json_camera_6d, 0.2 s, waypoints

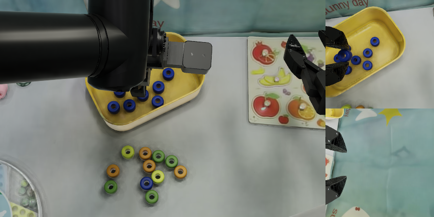R 261 -130 733, -15 -73 66, 99 -15 6, 49. L -43 -58 849, 4 18 98, -10 98 -18, 25. Camera 859, 0 -37 -93
{"right": {"position": [0.261, -0.130, 0.733], "rotation": [-0.056, -0.663, -0.746, 0.988, -0.146, 0.056], "gripper": 0.049}, "left": {"position": [-0.043, -0.058, 0.849], "rotation": [0.995, 0.087, -0.055, -0.095, 0.979, -0.178], "gripper": 0.025}}

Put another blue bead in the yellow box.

{"right": {"position": [0.261, -0.129, 0.733], "rotation": [-0.057, -0.665, -0.745, 0.988, -0.147, 0.056], "gripper": 0.050}, "left": {"position": [-0.040, -0.075, 0.878], "rotation": [0.995, 0.088, -0.054, -0.094, 0.986, -0.135], "gripper": 0.014}}
